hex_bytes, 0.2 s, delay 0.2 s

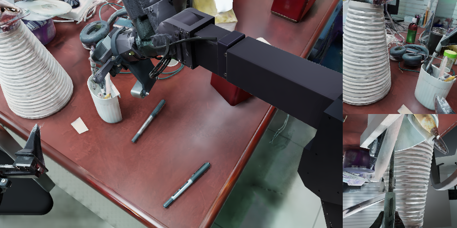R -149 418 429, -76 57 32, -41 -3 -91, 9. L -279 444 271, 10 3 99, 99 -11 -10, 88. Camera 597, 0 82 57, 100 0 0

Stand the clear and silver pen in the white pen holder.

83D8028667FB84E7F4FFF800800800800800800000
